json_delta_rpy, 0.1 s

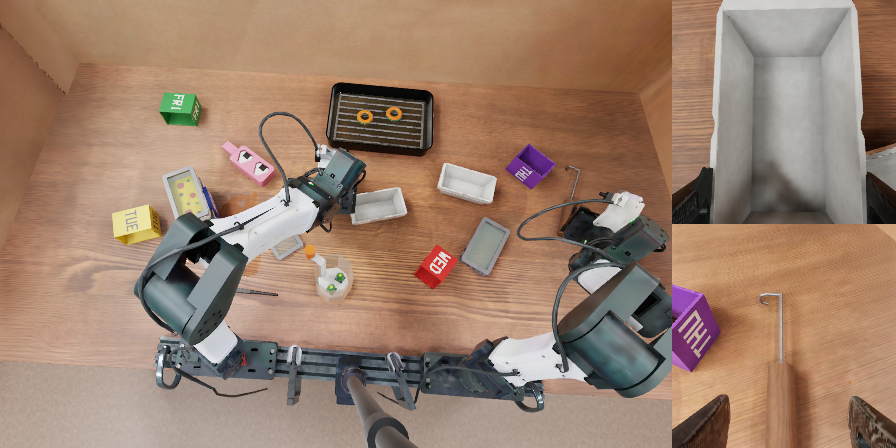R 337 -503 103, 80 -33 -50, -38 -93 0, 56. L 362 61 84, 54 -3 -84, -4 -100 1, 70. Camera -19 39 858, 37 1 -93, 6 -100 1

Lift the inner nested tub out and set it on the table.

{"right": {"position": {"x": -0.1, "y": 0.3, "z": 0.1}, "rotation": {"roll": 0.0, "pitch": 0.1, "yaw": 0.2}}, "left": {"position": {"x": -0.1, "y": 3.4, "z": -6.5}, "rotation": {"roll": 0.2, "pitch": 0.1, "yaw": 2.8}, "grip": 0.31}}
